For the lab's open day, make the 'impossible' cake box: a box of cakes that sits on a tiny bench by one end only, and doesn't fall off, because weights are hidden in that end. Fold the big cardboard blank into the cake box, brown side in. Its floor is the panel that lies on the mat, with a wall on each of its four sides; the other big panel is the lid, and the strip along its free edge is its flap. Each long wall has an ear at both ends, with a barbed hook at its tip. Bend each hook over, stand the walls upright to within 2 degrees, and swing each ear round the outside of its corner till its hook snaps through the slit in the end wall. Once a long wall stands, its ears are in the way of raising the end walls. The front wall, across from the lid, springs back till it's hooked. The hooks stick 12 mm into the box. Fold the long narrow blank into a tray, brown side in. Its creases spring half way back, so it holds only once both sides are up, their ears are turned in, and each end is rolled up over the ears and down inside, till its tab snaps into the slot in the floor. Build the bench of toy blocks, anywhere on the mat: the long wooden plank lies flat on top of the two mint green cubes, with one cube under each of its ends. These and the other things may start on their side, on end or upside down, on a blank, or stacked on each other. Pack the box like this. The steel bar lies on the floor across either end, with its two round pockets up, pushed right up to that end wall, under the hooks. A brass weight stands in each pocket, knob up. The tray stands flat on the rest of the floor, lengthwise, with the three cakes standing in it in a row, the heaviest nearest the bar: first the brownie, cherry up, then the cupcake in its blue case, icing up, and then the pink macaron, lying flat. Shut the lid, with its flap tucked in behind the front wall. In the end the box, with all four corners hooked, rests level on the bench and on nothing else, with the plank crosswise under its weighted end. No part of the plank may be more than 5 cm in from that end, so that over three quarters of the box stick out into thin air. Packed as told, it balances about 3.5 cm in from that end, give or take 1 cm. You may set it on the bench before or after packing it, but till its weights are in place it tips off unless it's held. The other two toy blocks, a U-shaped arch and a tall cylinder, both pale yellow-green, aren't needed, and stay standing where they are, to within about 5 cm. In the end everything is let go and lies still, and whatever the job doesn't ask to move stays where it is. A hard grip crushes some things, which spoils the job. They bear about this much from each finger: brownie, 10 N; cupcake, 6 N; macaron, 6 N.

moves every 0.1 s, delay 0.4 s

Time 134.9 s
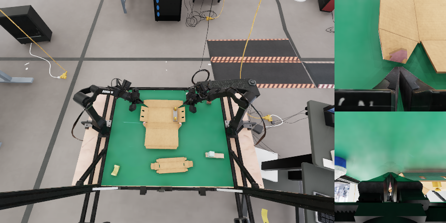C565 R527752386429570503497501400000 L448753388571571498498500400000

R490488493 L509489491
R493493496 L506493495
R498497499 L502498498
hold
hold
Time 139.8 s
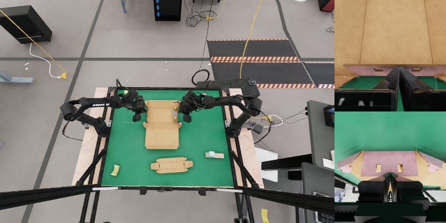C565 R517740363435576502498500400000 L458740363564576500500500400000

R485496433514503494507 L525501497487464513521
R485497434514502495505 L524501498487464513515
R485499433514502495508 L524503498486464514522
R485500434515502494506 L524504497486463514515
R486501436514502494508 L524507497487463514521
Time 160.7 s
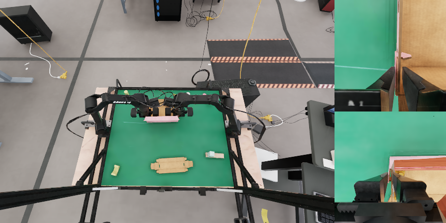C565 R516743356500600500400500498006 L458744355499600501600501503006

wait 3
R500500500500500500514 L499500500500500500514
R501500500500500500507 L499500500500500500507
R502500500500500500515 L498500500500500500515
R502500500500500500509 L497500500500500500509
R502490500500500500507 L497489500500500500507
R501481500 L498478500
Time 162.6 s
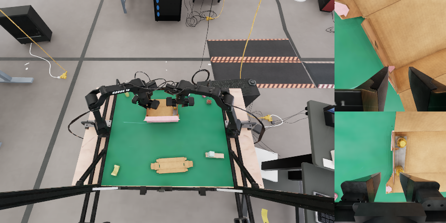C565 R517735372499600500400499499040 L464733369514597480587478456022

L514513534503528472500
L514513535503529472500
L511513527502523477500
L508514520501517483500
L504509509500508492500
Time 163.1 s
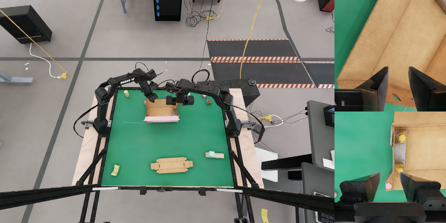C565 R517735373499600500400499499040 L470738385534587465543453423022

L500503503500502498500
hold
hold
hold
hold
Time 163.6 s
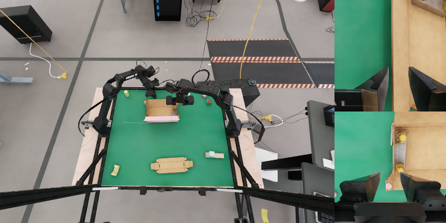C565 R517735374499600500400499499040 L474744395547576455503448415022

L500506497
L500512494
L500515491
L500515491
L500515492
L500515492
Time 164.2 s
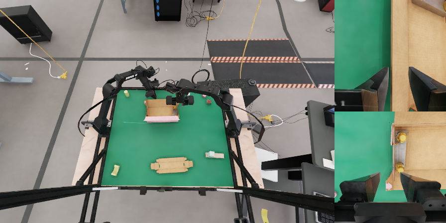C565 R517735374499600500400499499040 L474745394547576455503448415022

L500508496509500500500
L500502500518500500500
L501496499526500500500
L500493497530499500500
L500493495532499501500
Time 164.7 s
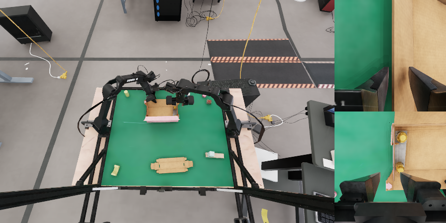C565 R517735374499600500400499499040 L473753390546578457503450413022

L500493494532499501500
L500494494524499500500
L500496494515499500500
L500498494505500500495
L500499493499500500495
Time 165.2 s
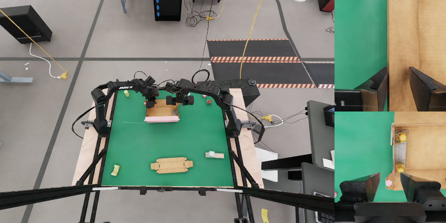C565 R517735374499600500400499499040 L474750389545589497503495400022

L500500492496500500491
L500500492496500500492
L500500492496500500490
L500501491496500501492
L500501491496501501486
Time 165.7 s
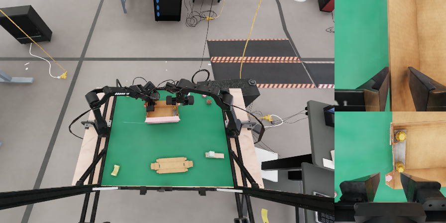C565 R517735374499600500400499499040 L474748386545588512504511401019

L499502492496501500488
L499502496498500500493
L498503499
L498503501
L498503500
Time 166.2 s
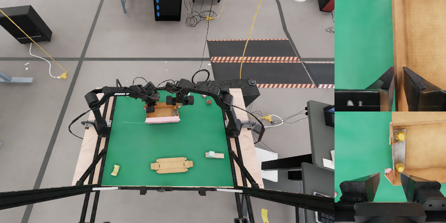C565 R517735374499600500400499499040 L475747381547588506503505400006

L497503500
L498503500
L498504500
L498503500
R499505507 L498503500
R498510513 L498503500
R499515511 L498503500
R499518504 L498503500
R499516500 L498503500
R497510500 L498503500
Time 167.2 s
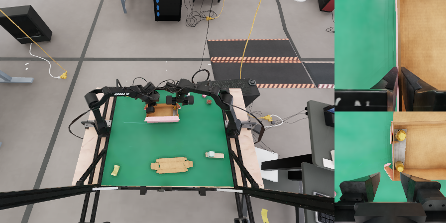C565 R517737376499600500400499499040 L475747381547588505503504400003

R496504500500500500489 L498503500
R496502500500500500489 L498503500
R496501500500500500486 L498503500
R496501500500500500491 L498503500
R497500500500500500489 L498503500
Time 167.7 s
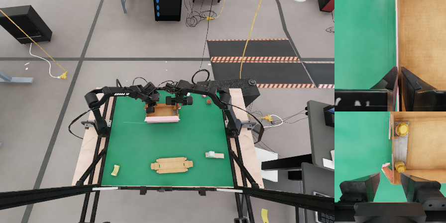C565 R516743377499600500400499498037 L475747381547588505503504400003

R498500499500500500493 L498503500
R499500499500500500490 L498503500
R499500500500500501493 L498503500
R499500500500500501492 L498503500
R499500500500500500495 L498503500
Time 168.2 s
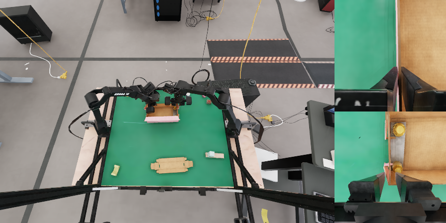C565 R515743377500600500400500498018 L475747381547588505503504400003

R499500499500500500489 L498503500
R500500500500500500493 L498503500
L498503500
L498503500
L498503500
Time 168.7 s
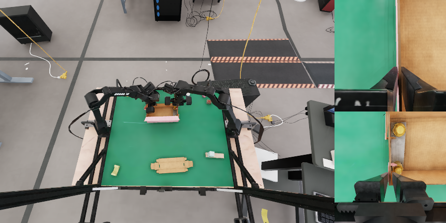C565 R515743377500600500400500498005 L475747381547588505503504400003

L498503500
L498503500
L498503500
L498503500
L498503500
L498503500
L498503500
L498503500500499501514
L498503500500499501511
L498503500500500502507
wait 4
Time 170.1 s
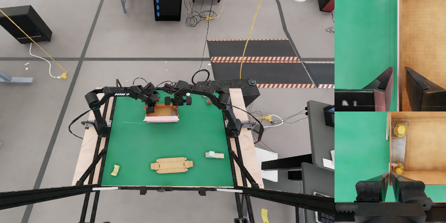C565 R515743377500600500400500498005 L474749381545589506504505400013

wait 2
L500500500500500500512
L500500500500500500512
L500488500500500500508
L499477500
L499465499
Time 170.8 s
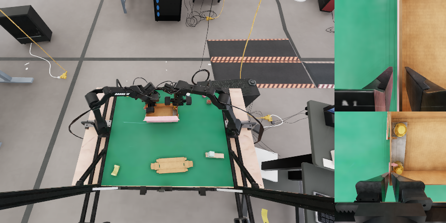C565 R515743377500600500400500498005 L474748381545589505504504400017

L499458499
L493471498495484503500
L487486497491468506500
L483497497489460508506
L483497497489460509506
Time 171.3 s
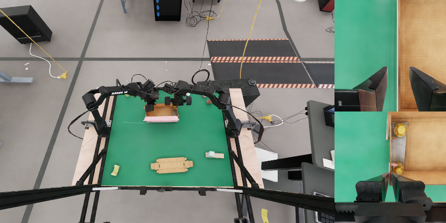C565 R515743377500600500400500498005 L474738381545589505503504400024

L483500496489460509507
L482502495489460509500
L482505495489460509506
L483506495489460508500
L483508496489460508505
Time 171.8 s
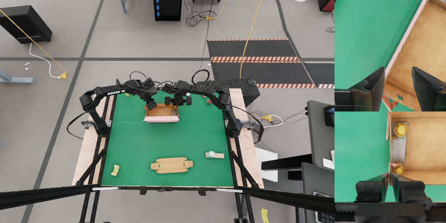C565 R515743377500600500400500498005 L467732379529595512556494417030

L483509496489460509500
L486511496491468507500
L490512496494476505500
L495508498497488503500
L499503500499496501500
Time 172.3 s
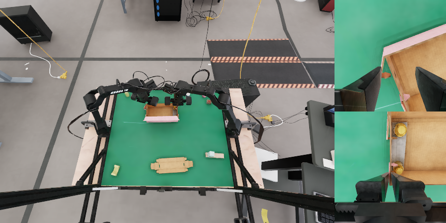C565 R515743377500600500400500498005 L459734377507600507597495475038

hold
hold
hold
hold
L499508499
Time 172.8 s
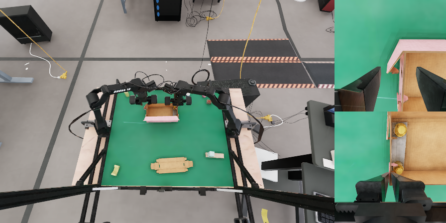C565 R515743377499600500400500498005 L455738376500600501600500504039

L499516499
L501516500
L502512500
L503506500500501500491
L504503499500501501491
L505501500500500500487
L504500500500500500492
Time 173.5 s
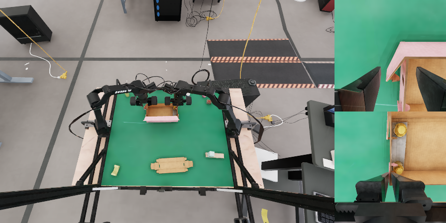C565 R515743377499600500400500498005 L455743376500600501600500503039

L503500500500500500490
L502500500500500500493
L502499500500500500490
L501499500500500500493
L501500500500500500492
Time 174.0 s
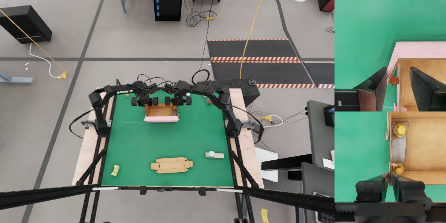C565 R515743377499600500400500498005 L457744376499600500600501502023

L501500500500500499495
L501499500500500499490
L500500500500499499492
hold
hold
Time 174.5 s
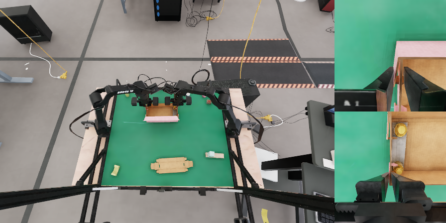C565 R515743377500600500400500498005 L457744376498600500600502502010

hold
hold
hold
hold
R501500500500500500514
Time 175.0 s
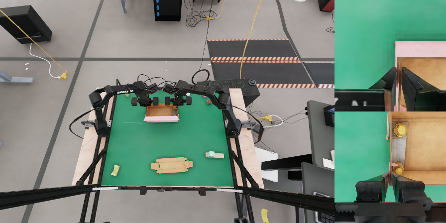C565 R515743377500600500400500498005 L457744376499600500600501503005

R502500500500500500507
R502501500500500500515
R503500500500500500509
R502487500500500500507
R502475499
R505462492501497502500 L499500500500500501514
R509456484503493503500 L498500500500500501507
R517468463507485507510 L499500500500500500515
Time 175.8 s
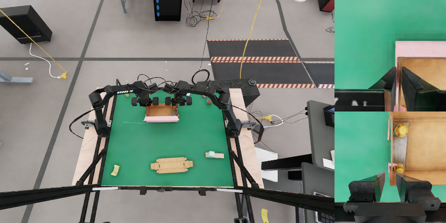C565 R515742377499600500400499499021 L457744376500600500600500503005

R525483446510478511510 L499500500501500500509
R529492438512474512513 L499488500500500500507
R528489439513474513508 L498477500
R523491440513475513512 L497462494501503499500
R517493440512475513508 L494456487502505499500
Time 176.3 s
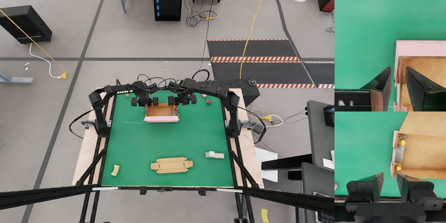C565 R520726366491599506402492484027 L457744375499600500600501503018

R508497441512475512512 L487468466503513497505
R502499442512475512508 L479485448505520496505
R492504443512475513512 L477493439506524495507
R484506443512475513508 L476492440506524495505
R474509445512476513511 L478493440506524496506
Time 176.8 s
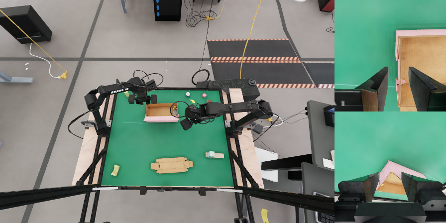C565 R531721332461591516426480436047 L454727369502600502600498496024

R467512446512476513508 L481494440506524496500
R462516447512476513512 L489496442505524495507
R460517446512476513508 L495498443505523495505
R460517448512476512511 L503502444506523495507
R461516449511477512507 L508504445506523494500
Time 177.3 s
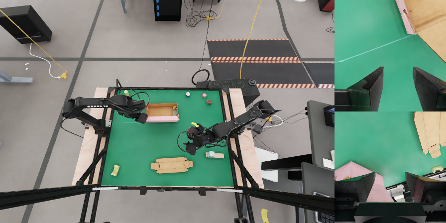C565 R523724306438578512461483410062 L445724341511599509590493457032

R476521469507486507505 L517507447506522494506
R490525487503494503500 L523510447506522495500
R498517498 L531513448505523495506
R500507500 L536515449505523495505
L540516449506523494507
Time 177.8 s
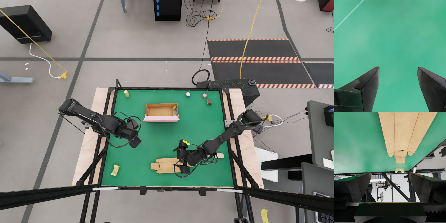C565 R504733281422562496503498400077 L445724312525596511565492424042

L541516450506523494500
L539516452506522495506
L537517454505521495500
L523520471503513497500
L510525488501505499500
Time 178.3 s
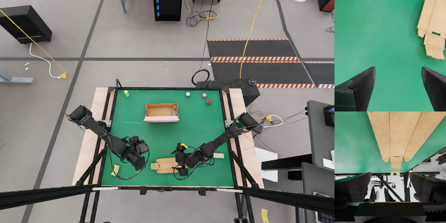C565 R502739279421561495505499400078 L464733283538592507526496403052

L502516499
L500505500
hold
hold
hold
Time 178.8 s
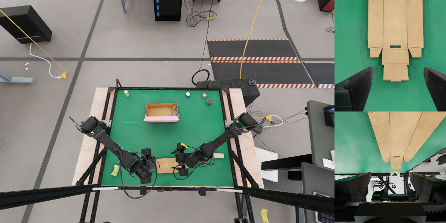C565 R503739279421561495505499400078 L474742271542591503507500400056

L499508500
L498517501
L499521501
L499521501
L499520500
L500518500
L500511500501500500476
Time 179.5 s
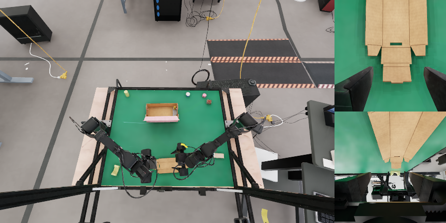C565 R503739279421561495505499400078 L473748271542591503506500400056

L500504500501500500476
L501500500500500500486
L500500501500500500495
L500500501500500500495
L500500500500500500495
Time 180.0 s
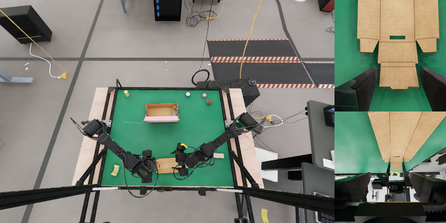C565 R503739279421561495505499400078 L473754271542591503506501400038

L500501501500500500505
hold
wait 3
L490497503
L481495506
L471498510
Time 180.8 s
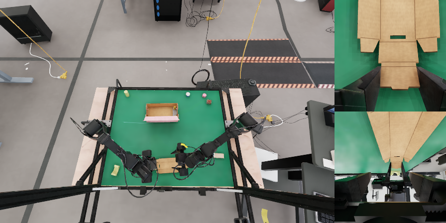C565 R503739279421561495505499400078 L473755271542591503506501400038

L465501512
L470504510
L479505507
L491503504500499500517
L497501501500499500517
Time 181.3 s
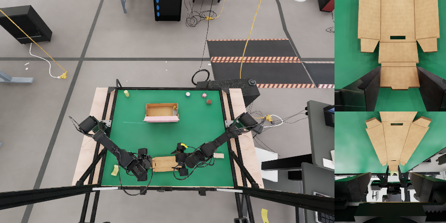C565 R503739279421561495505499400078 L463753275542591503506501400038

L500500500500500500512
hold
hold
hold
hold
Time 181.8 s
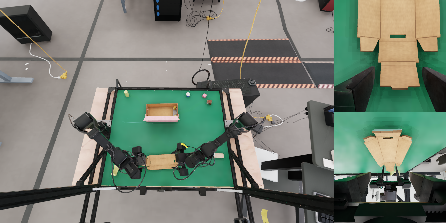C565 R503739279421561495505499400078 L457755277542591503507501400053

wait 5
R500492500 L500489500
R499484499 L500478500
R493501496509501498500 L515472502497499495506
R488523493519501496500 L530472505495499490506
R489530492520501496500 L549481508492498484513
R492525494516501497500 L560489509489498480510
R495513497507501498500 L561500510489497479514
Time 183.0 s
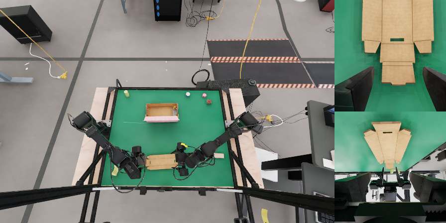C565 R501736278421562498505502400078 L459748277544590502507499400056

R499505499 L558505509490497480509
R499500501 L541509506493499486508
L527510505495499491500
L511507502498500497500
L503503500
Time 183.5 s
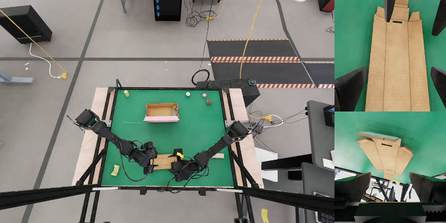C565 R498746275425565512505524403078 L487744281570571492509480402076

hold
hold
hold
hold
R501508500502500501500 L501507499498500500500
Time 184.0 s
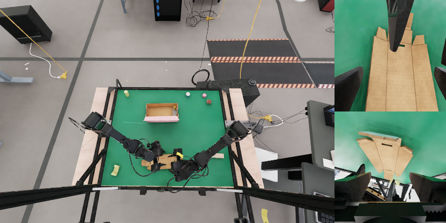C565 R498746276425565512505524403078 L493747283575565489507475403079

R502516500503500501500 L502515499497500499500
R502517503503500500500 L501517497497500500500
R502514504503500500500 L500515497497500500500
R500506506 L500505494
R500499508 L500499493
R500496509497500499500 L501496491504500500500
R499496509494500499500 L500496491507500501500
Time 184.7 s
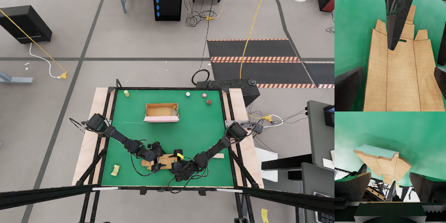C565 R499751276424564514505527404078 L494752282575564487507472404079

R499501510489500499500 L500499490511500501500
R499504509485500499500 L500503492515500501500
R500507506483500499500 L500506495517501501500
R500507504484500499500 L499507497517501501500
R501506501491501499488 L499506499510500501488
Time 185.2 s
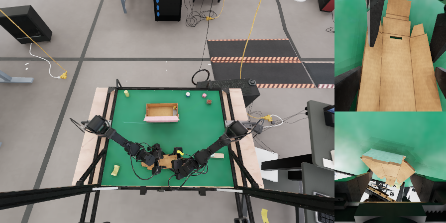C565 R499751279425565508506520402079 L494751279575566493508480402080

R501505498497500499488 L498504502503500500488
R501503497500500500483 L498503504500500500483
R501504497500501500489 L498503504500501500488
R501505498500501497491 L499502502500501500493
R501508500501500494500
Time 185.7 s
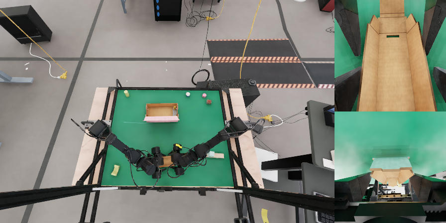C565 R499753280425566495506499400073 L494754278574566507508502400073

R501506500501499495500
R500503500
R500500500500500500483
R500501501500500500483
R501501500500500500489
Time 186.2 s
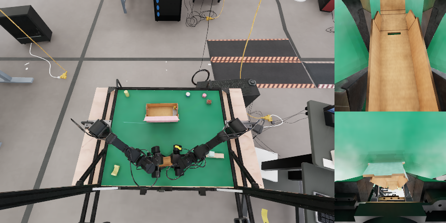C565 R499755279428570496505499400057 L493755279575566505506500400059

R501501500500500499495
R500501500500500500495
R500501500500500500495
R500500500500500500505
hold
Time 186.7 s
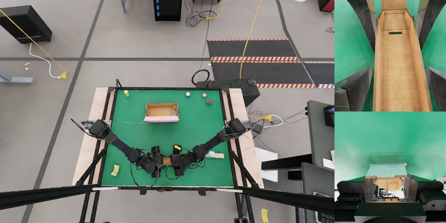C565 R499755279429570496505499400046 L493755279574567505506501400059

L489500499499500502500
L477500499500500505500
L463501498500500507500
L454501497499500509500
L459500498499500517500
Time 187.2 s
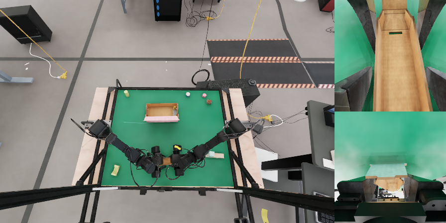C565 R499755279429570496505499400046 L493755279574567505506501400059

L468498498498500525500
L473497499498500529500
L473498499498500530500
L477497499498499526500
L480498499499500523500
